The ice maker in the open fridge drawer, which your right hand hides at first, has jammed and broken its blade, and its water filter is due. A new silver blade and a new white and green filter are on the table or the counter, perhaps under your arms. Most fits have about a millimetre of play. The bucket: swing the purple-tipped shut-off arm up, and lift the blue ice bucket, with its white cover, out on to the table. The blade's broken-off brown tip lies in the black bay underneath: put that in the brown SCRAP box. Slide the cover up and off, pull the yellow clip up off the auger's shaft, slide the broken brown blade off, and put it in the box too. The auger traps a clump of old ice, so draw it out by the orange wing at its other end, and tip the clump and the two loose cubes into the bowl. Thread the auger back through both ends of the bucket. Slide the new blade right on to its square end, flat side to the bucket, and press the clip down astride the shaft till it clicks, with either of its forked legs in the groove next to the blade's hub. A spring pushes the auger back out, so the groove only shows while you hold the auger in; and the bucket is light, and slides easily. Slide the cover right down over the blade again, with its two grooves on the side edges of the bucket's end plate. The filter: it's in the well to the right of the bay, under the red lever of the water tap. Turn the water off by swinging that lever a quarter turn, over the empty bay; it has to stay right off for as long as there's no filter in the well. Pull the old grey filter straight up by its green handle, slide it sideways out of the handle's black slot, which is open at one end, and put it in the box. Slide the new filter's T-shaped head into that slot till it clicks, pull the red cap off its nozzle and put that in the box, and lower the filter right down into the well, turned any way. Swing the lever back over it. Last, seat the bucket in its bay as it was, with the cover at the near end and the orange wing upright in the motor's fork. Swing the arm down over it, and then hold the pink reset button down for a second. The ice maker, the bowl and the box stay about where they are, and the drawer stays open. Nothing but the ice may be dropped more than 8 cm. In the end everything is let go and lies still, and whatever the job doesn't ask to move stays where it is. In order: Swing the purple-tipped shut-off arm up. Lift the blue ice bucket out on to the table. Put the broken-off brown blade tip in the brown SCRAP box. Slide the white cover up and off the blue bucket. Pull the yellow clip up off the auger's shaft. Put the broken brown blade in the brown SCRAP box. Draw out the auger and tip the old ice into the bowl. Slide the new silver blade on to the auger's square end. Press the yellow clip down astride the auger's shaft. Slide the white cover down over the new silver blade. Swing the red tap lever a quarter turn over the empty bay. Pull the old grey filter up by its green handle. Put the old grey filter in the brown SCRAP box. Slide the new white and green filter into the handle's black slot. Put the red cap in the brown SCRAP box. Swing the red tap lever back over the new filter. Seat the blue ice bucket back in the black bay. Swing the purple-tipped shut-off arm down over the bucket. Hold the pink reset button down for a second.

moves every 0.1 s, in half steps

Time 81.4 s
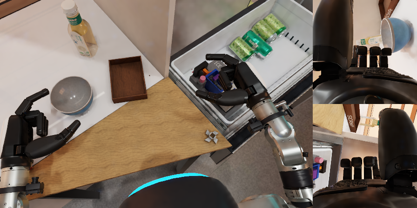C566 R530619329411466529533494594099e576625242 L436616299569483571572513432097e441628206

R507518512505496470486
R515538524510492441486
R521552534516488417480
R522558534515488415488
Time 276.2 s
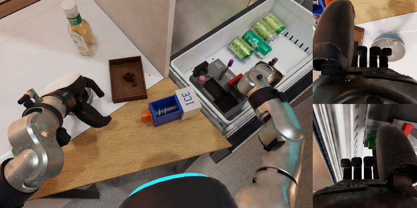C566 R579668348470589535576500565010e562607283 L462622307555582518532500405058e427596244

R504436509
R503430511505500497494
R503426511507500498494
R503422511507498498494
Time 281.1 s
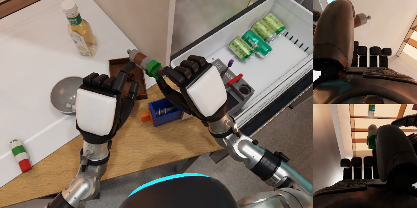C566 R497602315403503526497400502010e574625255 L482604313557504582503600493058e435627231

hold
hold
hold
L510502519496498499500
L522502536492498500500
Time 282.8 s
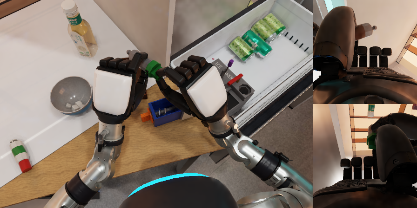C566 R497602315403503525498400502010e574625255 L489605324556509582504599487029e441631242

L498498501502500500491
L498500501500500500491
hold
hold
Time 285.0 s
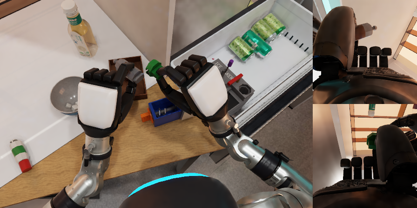C566 R497602315403503526498400502010e574625255 L482605316554508584504599488029e436628233

hold
hold
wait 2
L479504511498500501490
L457508524495500503490
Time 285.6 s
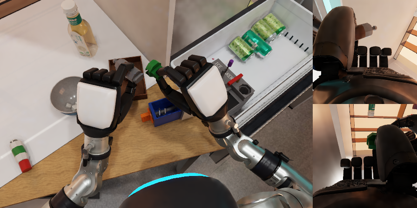C566 R497602315403503525498400502010e574625255 L481605317555509583503599488029e435626233

L458526535475502519490
L470542540454504528490
L484552539440506537490
L491558537435506538490
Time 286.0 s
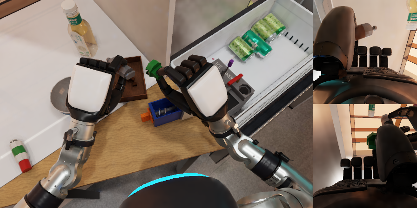C566 R497602315403503525498400502010e574625255 L476611323553540575485591463029e429617236

L490560533433506539490
L486568532430504541490
L483574529426502542490
L481574526426500542490
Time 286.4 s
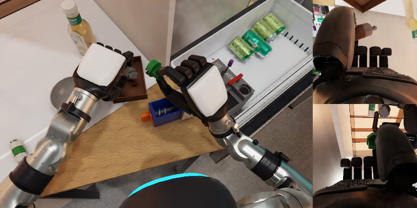C566 R497602315403503525498400502010e574625255 L477620328541577549460564434029e429607246

L480574522426498542490
L479574519426496542490
L478574513443496531490
L475574508460494521490
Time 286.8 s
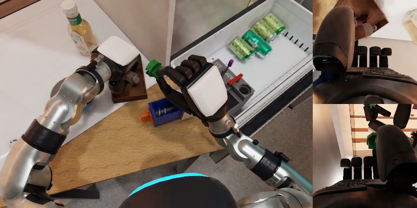C566 R497602315403503525498400502010e574625255 L477632332521596516449525418029e437601260

L476546504481494510490
L484512506493494504490
L487490509
L489486510
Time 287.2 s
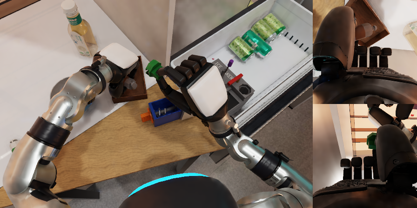C566 R497602315403503525498400502010e574625255 L476637331518598509449517416029e438601262

L493486511
L493484511
L494488509
L495492505
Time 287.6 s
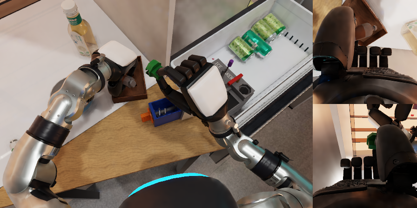C566 R497602315403503525498400502010e574625255 L475636332518598510450518415029e438601262

L500494502
L500496502
hold
hold
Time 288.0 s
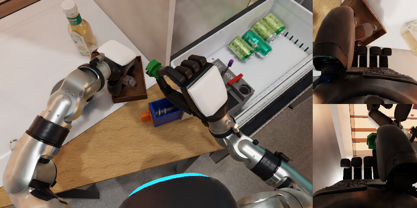C566 R497602315403503525498400502010e574625255 L475635332518598511451518415029e438601262

hold
L502514500
L502530500
L501542502502500500490
L500550502
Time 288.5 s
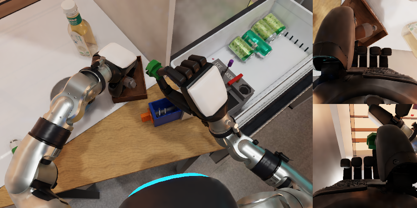C566 R497602315403503525498400502010e574625255 L475639333518598511451519415029e438602262

L500536500
L500520498
L499510498500500500522
L499510498500500500522
